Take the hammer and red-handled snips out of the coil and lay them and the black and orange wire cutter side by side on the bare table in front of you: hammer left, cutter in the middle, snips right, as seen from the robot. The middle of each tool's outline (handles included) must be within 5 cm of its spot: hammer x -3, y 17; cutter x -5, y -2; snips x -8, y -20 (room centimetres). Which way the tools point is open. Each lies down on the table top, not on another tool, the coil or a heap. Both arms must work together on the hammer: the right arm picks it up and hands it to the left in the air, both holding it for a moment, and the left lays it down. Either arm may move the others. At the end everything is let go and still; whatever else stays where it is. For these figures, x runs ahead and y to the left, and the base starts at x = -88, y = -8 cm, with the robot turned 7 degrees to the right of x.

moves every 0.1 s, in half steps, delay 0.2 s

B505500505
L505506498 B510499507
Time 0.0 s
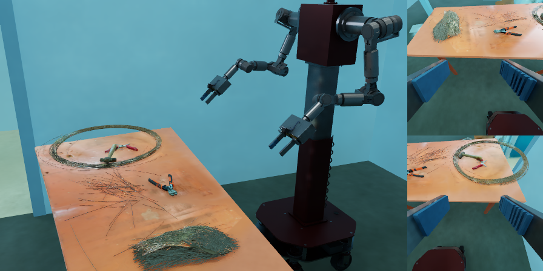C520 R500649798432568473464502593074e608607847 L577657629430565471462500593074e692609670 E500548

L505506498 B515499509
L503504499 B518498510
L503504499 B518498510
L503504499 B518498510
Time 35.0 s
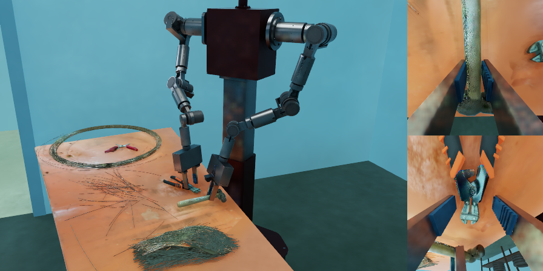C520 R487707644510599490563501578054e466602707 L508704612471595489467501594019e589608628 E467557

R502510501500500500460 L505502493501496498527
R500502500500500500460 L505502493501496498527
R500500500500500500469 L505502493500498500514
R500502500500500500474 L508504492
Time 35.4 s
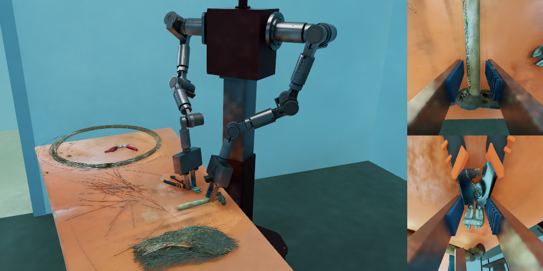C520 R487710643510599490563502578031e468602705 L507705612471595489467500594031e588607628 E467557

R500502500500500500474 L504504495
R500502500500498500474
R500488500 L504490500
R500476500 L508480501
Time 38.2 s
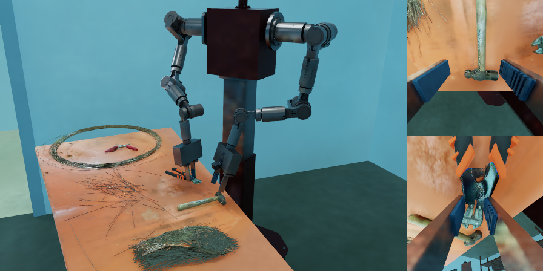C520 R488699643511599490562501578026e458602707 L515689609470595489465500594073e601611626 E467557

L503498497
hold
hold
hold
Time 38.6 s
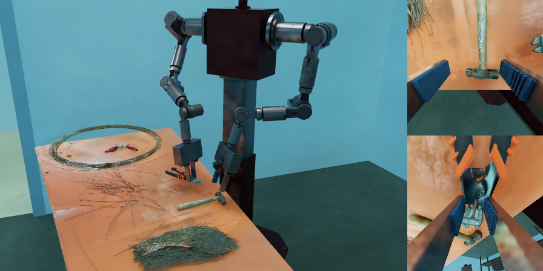C520 R487699643511599490562501578026e457601707 L516688609470595489465500594073e602611627 E467557

hold
hold
hold
R496502500500516500490
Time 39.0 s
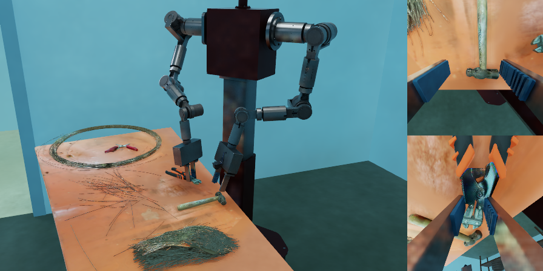C520 R487699643510599490562501578026e457601707 L516689609470595489465500594073e602611627 E467557

R491502501500532500490
R488502502500536500490
R488502502500536500490
R490502504500534500490
R488502504500534500490
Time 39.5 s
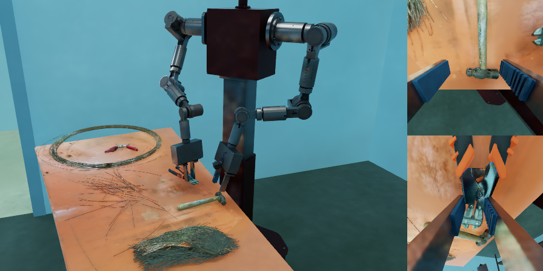C520 R486699643508599488579501562026e457602709 L516689609470595489465500594073e602611627 E467557

R488502502500536500490
R490502503500536500490
R490502503500534500490
R488502502500534500490
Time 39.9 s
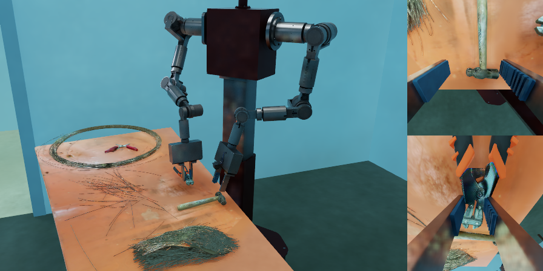C520 R483699643505599486593501538026e458604712 L516689609470595489465500594073e602611627 E467557

R488502502500536500490
R490502503500534500490
R490502503500534500490
R490504503500536500490
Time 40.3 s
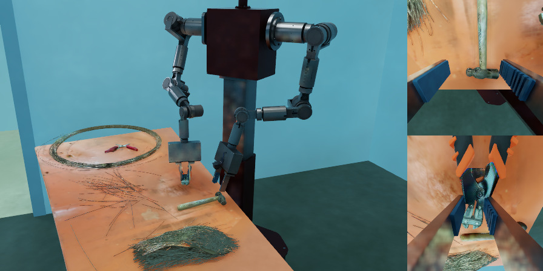C520 R480699643501599485599501511026e459605714 L516689609470595489465500594073e602611627 E467557

R490504503500534500490e500500500
R490502503500534500490e499500497
R488502504500534500490
R488504504500534500490
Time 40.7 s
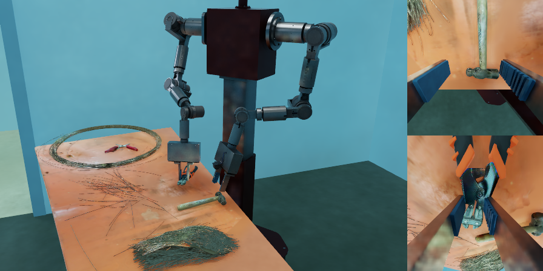C520 R478700644497599485599500484026e461605714 L516689609470595489465500594073e602611627 E467557

R490504503500536500490
R490504503500536500490
R490504503500534500490
R490504503500534500490
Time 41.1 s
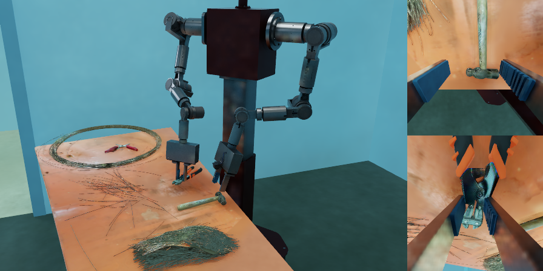C520 R475700644493599486590500457026e463606715 L516689609470595489465500594073e602611627 E467557

R490504503500534500490
R491506501502536501490e501496487
R491506501500536500490e498494484
R490506503500534500490
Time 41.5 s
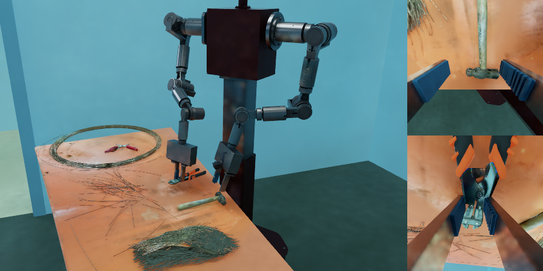C520 R473701645490599488578500437026e465606714 L516689609470595489465500594073e602611627 E467557

R490506503500534500490
R491506501500534500490
R491508501500534500490
R493508501500536500490
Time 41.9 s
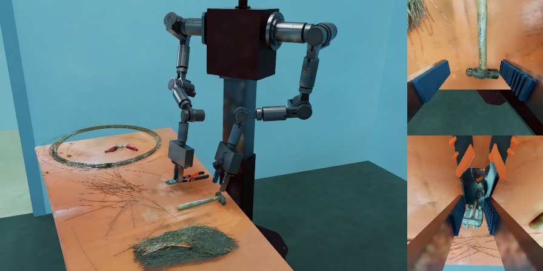C520 R470702646488599492554500416026e467605711 L516689609470595489465500594073e602611627 E467557

R496510500500524500490
R496510498500512500490e493494486
R498510499e487494488
R496512500
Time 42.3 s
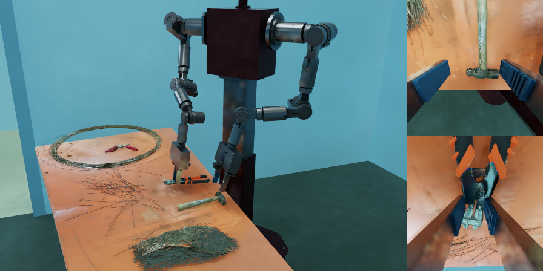C520 R469704646486599495536501407026e469604709 L516689609470595489465500594073e602611627 E467557

R497514501
R500516500
R503516499
R501516498
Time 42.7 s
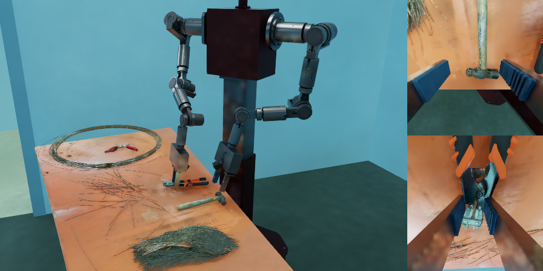C520 R468707646486599496533501406026e468603707 L516689609470595489465500594073e602611627 E467557

R501510498
hold
R500500500500500500523e490500498
R500500500500500500523e490500498
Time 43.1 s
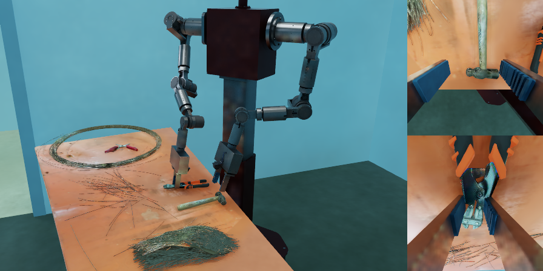C520 R468709646486599495533500406026e470602706 L516689609470595489465500594073e602611627 E467557

R499502502500500500513
hold
hold
hold
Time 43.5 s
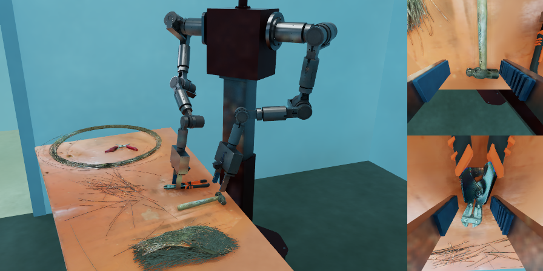C520 R468709645486599495533500406048e469602706 L516689609470595489465500594073e602611627 E467557

R500490500
R500478500
R499474502
R500474500
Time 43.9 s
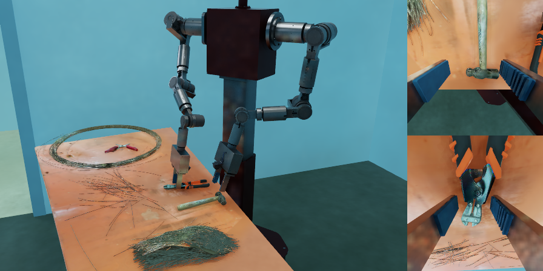C520 R469707645486599495534500406048e468602706 L516689609470595489465500594073e602611627 E467557

R499486502
R499486502e478498500
R499478502e472498499
R497474501
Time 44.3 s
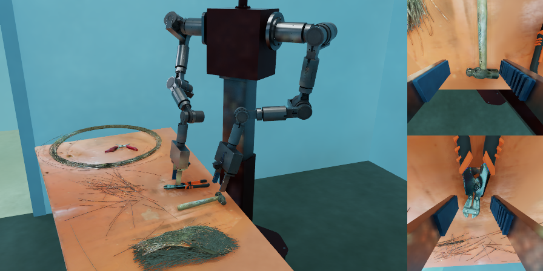C520 R469702645486599495533500406048e464603708 L516689609470595489465500594073e602611627 E467557

R499474502
R497480501
R497480501
R500476500
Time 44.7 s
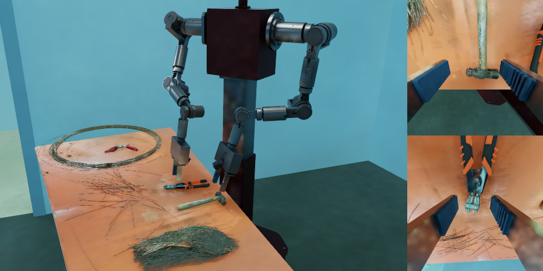C520 R469697646486599495534500406048e460603709 L516689609470595489465500594073e602611627 E467557

R500474500
R499472502
R499478502
R500478500500500500505
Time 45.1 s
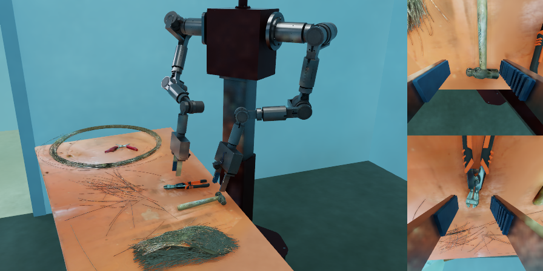C520 R469691646486599495534500406048e458603709 L516689609470595489465500594073e602611627 E467557

R500476500500500500505e481494494
R499474502e481494494
R499474502
R499478502
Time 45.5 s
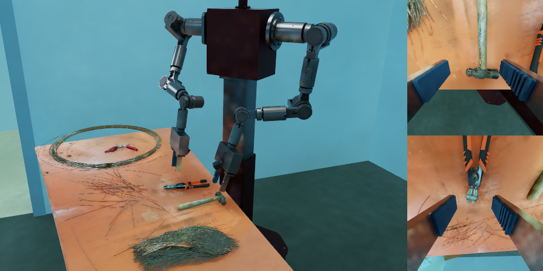C520 R469686645486599495533499406052e456602709 L516689609470595489465500594073e602611627 E467557

R499490502
hold
hold
hold
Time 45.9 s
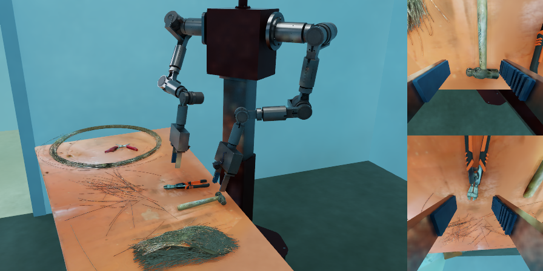C520 R469682645486599495534500406052e454602709 L516689609470595489465500594073e602611627 E467557

R499502502e500500500
R494504504502502496500e498504506
R490506509501506492500e497506512
R484510513502510490500e496510520
R476514521503512488500e496512526
R470516525501516487500e494514534
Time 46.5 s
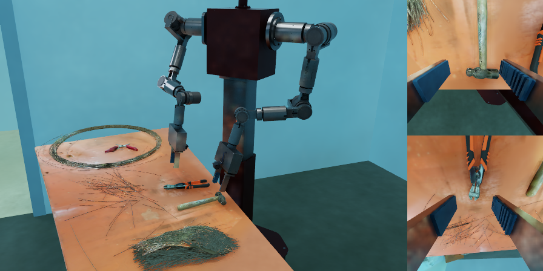C520 R467683646490599496530499405052e453603711 L516689609470595489465500594073e602611627 E467557

R460520533502518486500e494516541
R451522540502520486500e494516545
R443526548502522486500e494516552
R437528558502524486500e496516557
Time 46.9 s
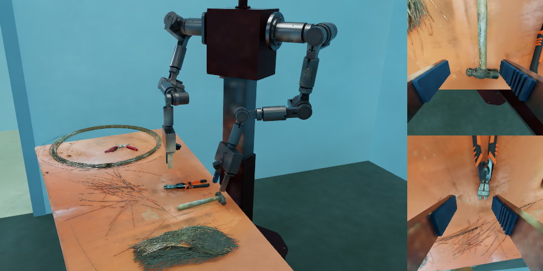C520 R459686653500600498518498402053e452605719 L516689609470595489465500594073e602611627 E467557

R427530572501528487500e498514562
R421532582500528489500e499512565
R415532595501530492500e500510567
R414530605500530494500e501508565
